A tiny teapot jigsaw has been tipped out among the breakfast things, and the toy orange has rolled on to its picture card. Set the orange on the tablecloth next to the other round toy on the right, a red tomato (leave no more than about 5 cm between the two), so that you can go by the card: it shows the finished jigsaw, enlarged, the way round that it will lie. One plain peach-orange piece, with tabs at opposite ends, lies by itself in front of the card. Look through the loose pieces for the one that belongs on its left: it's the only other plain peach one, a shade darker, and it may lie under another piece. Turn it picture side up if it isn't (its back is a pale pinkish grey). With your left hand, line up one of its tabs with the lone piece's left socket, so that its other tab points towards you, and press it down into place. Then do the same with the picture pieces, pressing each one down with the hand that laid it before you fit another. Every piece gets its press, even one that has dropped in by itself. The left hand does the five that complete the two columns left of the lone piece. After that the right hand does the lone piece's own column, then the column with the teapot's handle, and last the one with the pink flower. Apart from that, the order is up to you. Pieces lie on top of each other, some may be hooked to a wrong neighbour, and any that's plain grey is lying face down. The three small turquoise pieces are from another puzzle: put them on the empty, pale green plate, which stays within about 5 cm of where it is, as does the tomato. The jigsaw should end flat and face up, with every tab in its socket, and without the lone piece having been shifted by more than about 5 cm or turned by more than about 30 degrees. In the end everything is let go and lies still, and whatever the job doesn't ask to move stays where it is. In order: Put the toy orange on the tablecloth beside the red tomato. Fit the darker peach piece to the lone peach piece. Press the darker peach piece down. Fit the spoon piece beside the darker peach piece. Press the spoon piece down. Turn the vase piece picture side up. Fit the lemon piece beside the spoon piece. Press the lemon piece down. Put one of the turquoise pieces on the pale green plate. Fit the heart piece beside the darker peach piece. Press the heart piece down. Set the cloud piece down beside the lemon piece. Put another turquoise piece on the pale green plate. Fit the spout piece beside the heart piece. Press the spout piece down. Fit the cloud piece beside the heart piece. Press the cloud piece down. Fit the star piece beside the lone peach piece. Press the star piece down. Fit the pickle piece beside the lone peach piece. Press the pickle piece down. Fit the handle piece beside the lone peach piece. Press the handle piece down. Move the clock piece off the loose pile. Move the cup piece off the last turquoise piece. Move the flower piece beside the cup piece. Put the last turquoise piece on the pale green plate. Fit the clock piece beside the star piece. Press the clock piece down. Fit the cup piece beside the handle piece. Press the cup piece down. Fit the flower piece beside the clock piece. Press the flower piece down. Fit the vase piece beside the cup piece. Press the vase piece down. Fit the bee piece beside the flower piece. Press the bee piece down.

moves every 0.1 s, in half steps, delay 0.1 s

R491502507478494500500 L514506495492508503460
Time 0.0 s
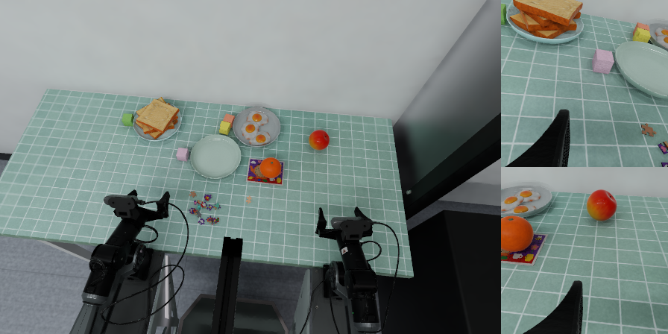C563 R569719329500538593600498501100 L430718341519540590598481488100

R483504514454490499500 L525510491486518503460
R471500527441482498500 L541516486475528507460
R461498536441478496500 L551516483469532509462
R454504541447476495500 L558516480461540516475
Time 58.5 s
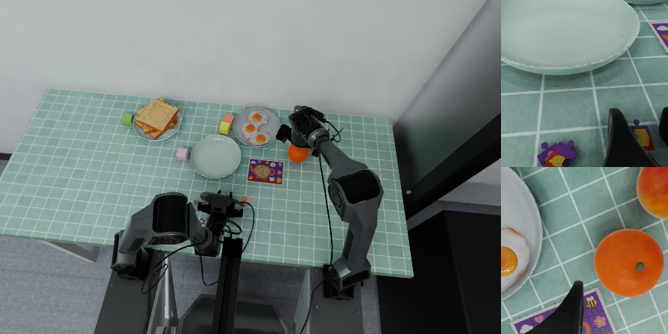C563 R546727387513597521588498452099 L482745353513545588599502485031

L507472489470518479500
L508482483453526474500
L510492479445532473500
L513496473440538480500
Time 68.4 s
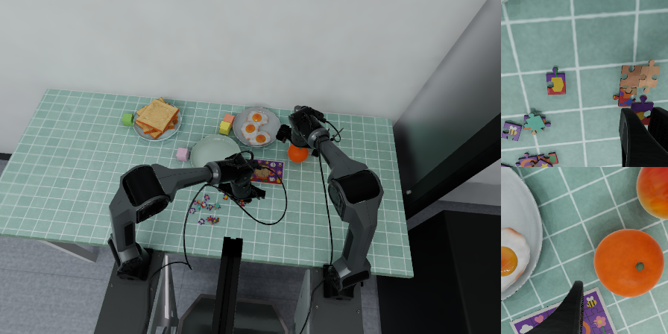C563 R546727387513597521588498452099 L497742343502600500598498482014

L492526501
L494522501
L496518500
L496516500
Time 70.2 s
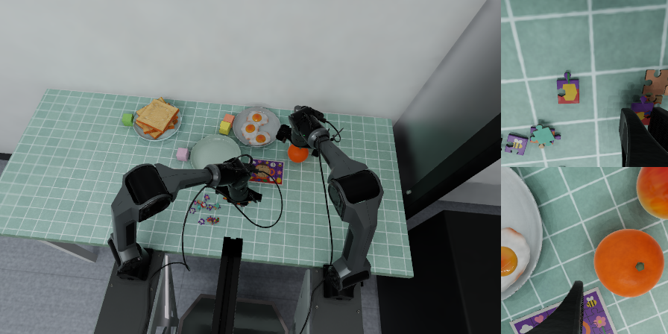C563 R546727387513597521588498452099 L494747343500600499598500482014

L494510503
L496506500
hold
hold
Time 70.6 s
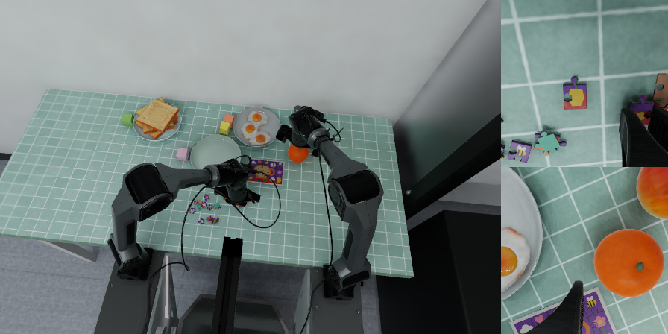C563 R546727387513597521588498452099 L493749343500600499598500482014

hold
hold
L502500500500498500505
L500500500500498500505
hold
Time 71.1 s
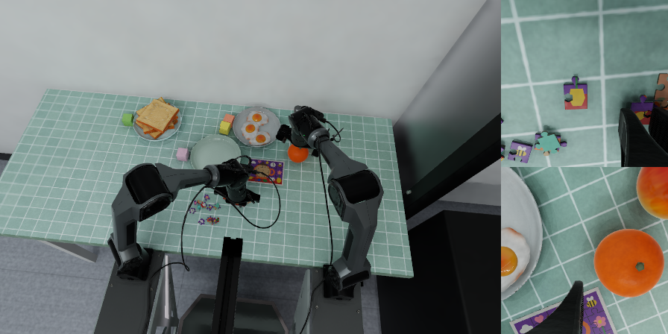C563 R546727387513597521588498452099 L493749343500600499598500482017

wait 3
L500494500
L500490500
L500484502
L500480502
L502480504
L502482502
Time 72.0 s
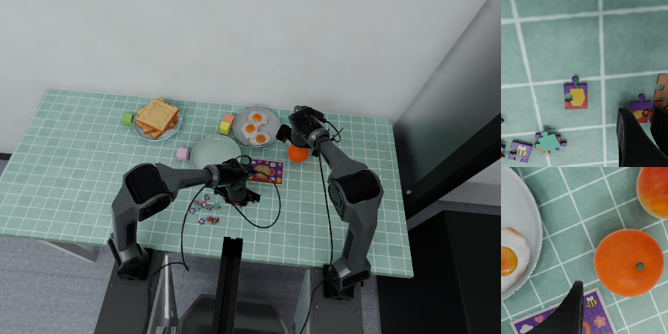C563 R546727387513597521588498452099 L493749343500600499598500482018

L502484502
L502484502
L502484502
L500484502
L502488502
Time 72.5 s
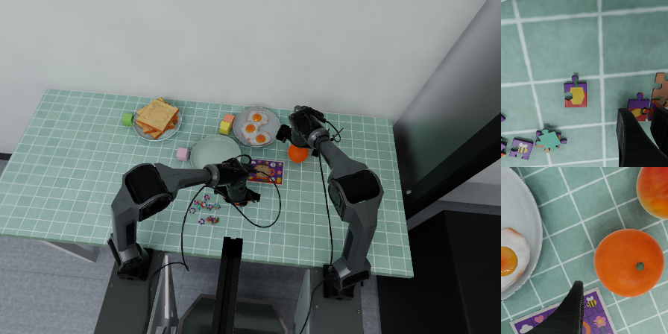C563 R546727387513597521588498452099 L493748344500600499598500482018

L500494502
hold
hold
hold
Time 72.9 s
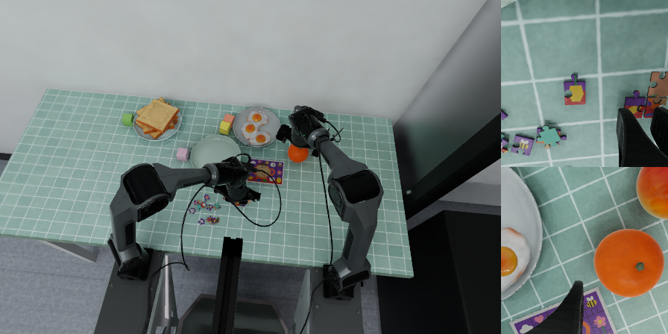C563 R546727387513597521588498452099 L493747344501600500598499482018

hold
L500504498500500500482
L500510498500500500482
L500514498500500500493
L500516498
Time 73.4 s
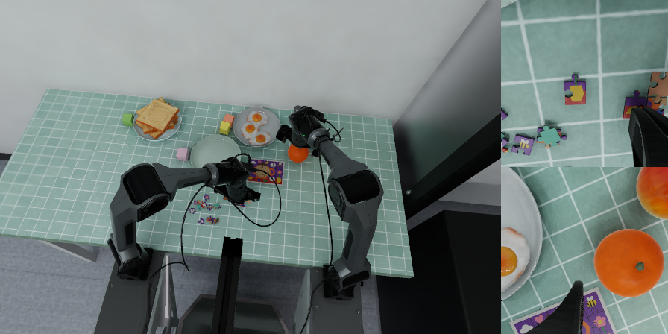C563 R546727387513597521588498452099 L493747344501600500598499482000

L498520498
L498524498
L496528496
L496532496
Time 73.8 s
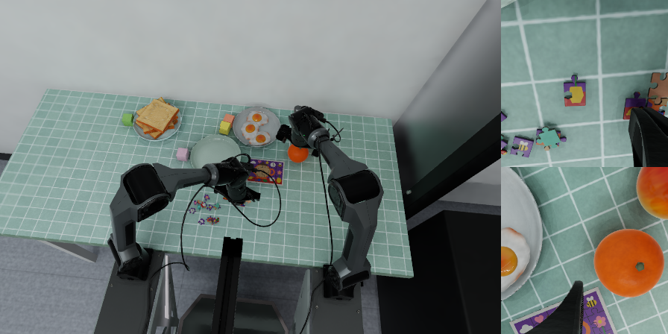C563 R546727387513597521588498452099 L493747344501600500598499482000

L496534496
L496528496
L496524496
L496520496
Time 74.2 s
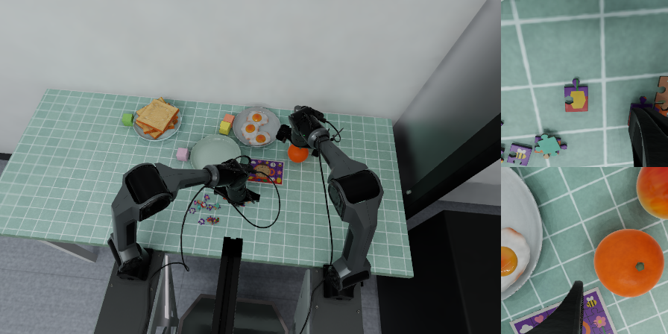C563 R546727387513597521588498452099 L493749344501600500598499482000

L496520496
L496520496
L496520496
L496518496
L498518496
L498518496
L496518496
L496518496
L498518496
L496518496
L496518496
L498518496
L498518496
L498508498
L500496500
L500486498
L500476498
L511460491
L523442484
L521450486
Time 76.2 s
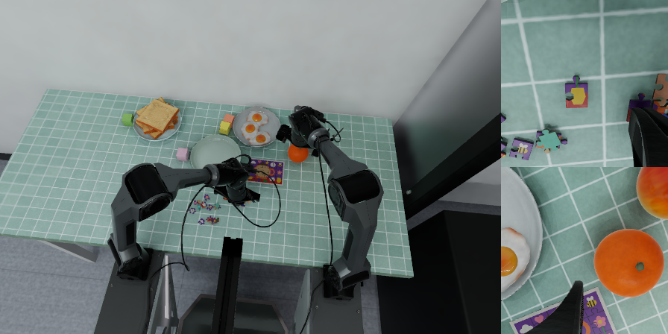C563 R546727387513597521588498452099 L493748344500600499598500483000

L513466491
L506480495
L502486498
L504486498
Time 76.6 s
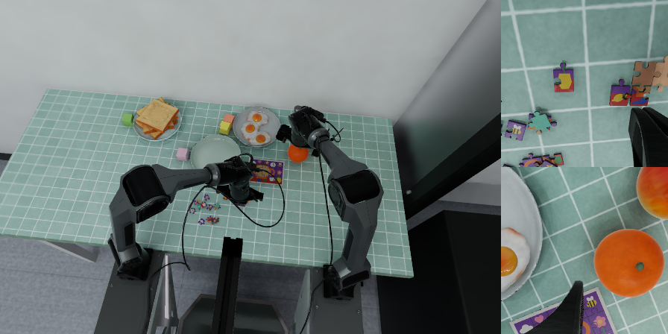C563 R546727387513597521588498452099 L495744342500600499599500483000

L504486498
L504488498
L502492498
L502496498
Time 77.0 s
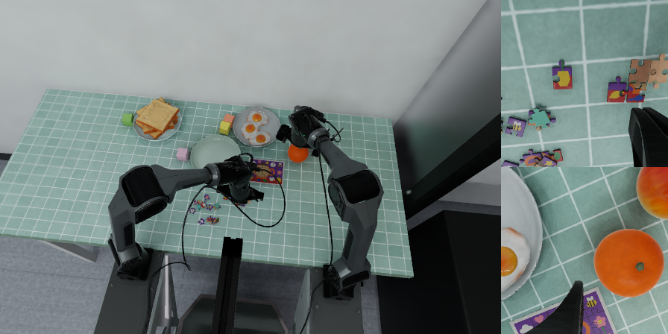C563 R546727387513597521588498452099 L496742342500600500598499483000

L500498500
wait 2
L476496504500492500525
L451492509500482500525
L425496513500474500518
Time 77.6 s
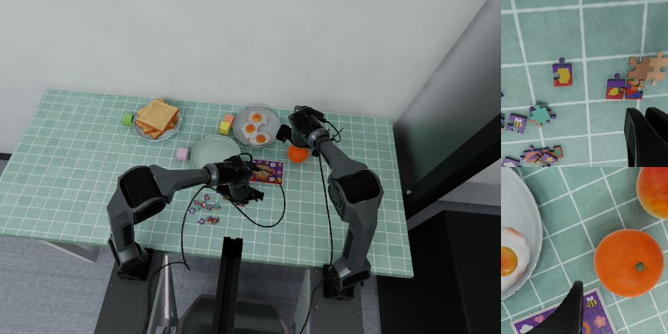C563 R546727387513597521588498452099 L495742342501600500598499483007

L411504519500470500500
L411508519500468500500
L413510519500468500500
L415512518500468498500
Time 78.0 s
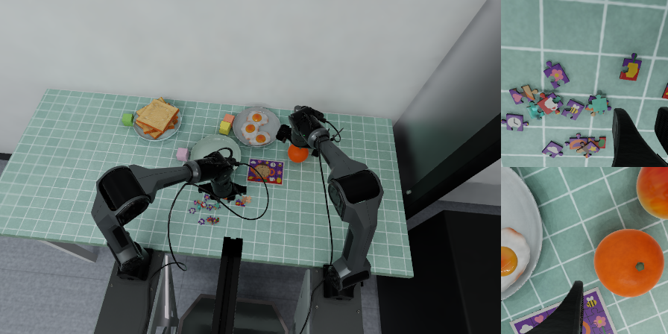C563 R546727387513597521588498452099 L480740344499600499600501500024

L423512518502472498500
L443512514502478498500
L455512511502482498500
L461514510500484498500
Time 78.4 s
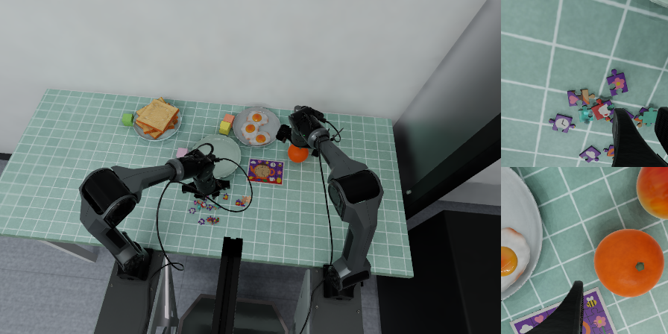C563 R546727387513597521588498452099 L469741346499600499599501513024

L463514508500486498500
L469514507500488498500
L478512504500492498500
L484514502500494498500
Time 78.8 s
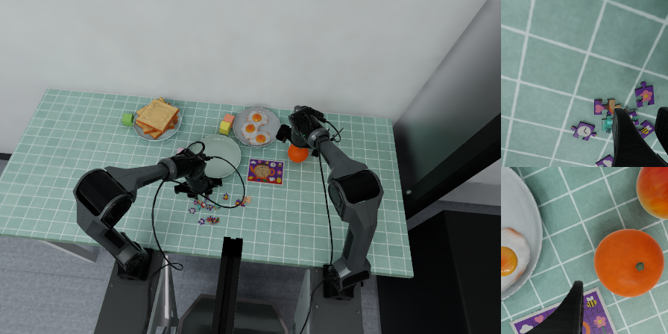C563 R546727387513597521588498452099 L463742347499600499598501521024

L488518499
L492518499
L492520497
L492520497
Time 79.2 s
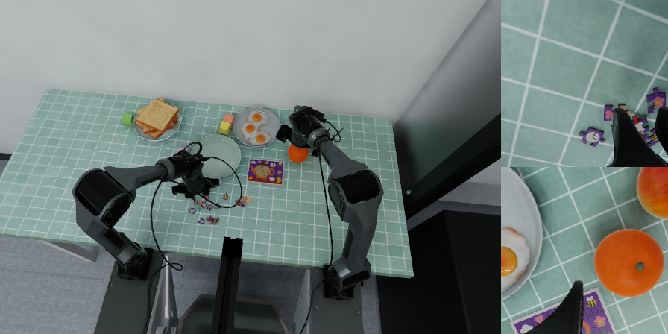C563 R546727387513597521588498452099 L461744347499600500597501522024

L494518497
L496514498
L498512498
L498510498
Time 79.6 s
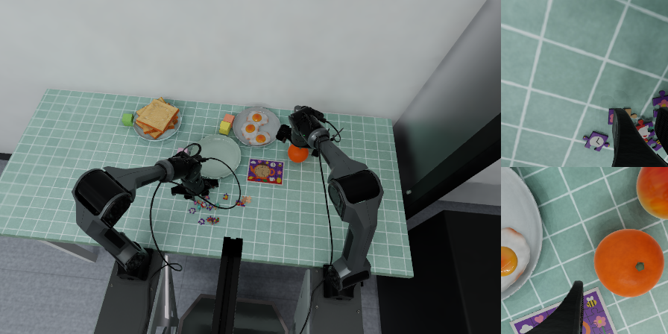C563 R546727387513597521588498452099 L460745347500600500597500522024

L498510496
L498510496
L498510498
L500506498
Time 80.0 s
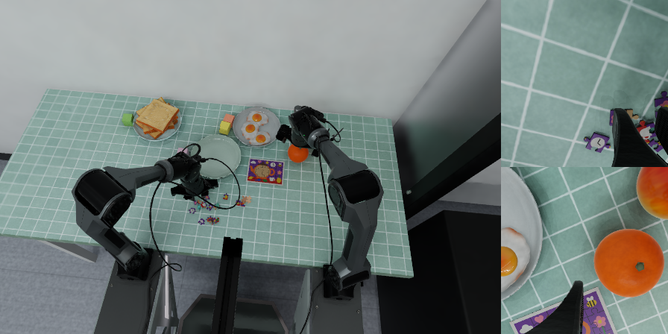C563 R546727387513597521588498452099 L460745347500600500597500523024

L500504498
hold
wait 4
L498506498
L494512499
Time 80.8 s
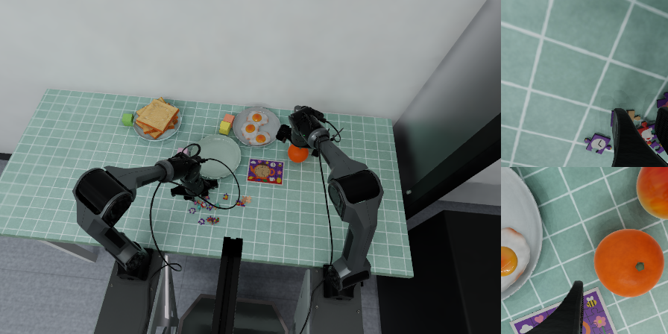C563 R546727387513597521588498452099 L460746347500600500597500523024

L494512499
L494512499
L494512499
L494512499
